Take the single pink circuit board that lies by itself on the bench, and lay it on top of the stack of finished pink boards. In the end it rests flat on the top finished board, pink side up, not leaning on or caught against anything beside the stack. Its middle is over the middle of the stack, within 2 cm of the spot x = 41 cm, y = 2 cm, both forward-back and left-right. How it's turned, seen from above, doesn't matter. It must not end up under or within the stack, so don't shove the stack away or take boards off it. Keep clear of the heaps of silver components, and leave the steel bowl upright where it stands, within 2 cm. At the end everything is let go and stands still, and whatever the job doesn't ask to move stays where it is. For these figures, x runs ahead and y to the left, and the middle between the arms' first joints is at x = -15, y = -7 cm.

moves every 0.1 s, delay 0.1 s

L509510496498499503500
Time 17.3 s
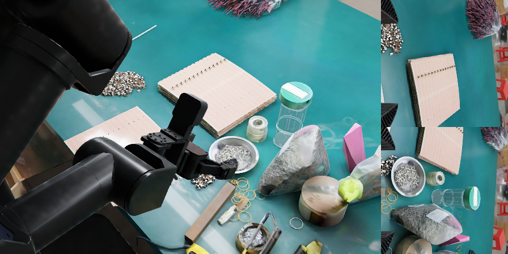C545 R512687416552558562577500436106e428615315 L440685503569557545552504415105e332617430

L518521492495499506500
L526523490494499507500e516531525
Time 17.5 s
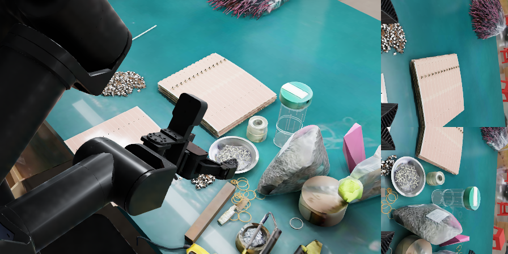C545 R512687416552558562577500436106e428615315 L443689501566562544553504415105e334621432

L527523491494499507500e519532529
L528524489494500507500
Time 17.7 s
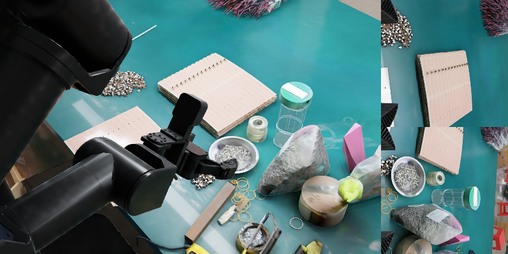C545 R512687416552558562577500436106e428615315 L447695500561567542554503416105e338627436

L519515493496500504500
L519515493496499504500e520520516
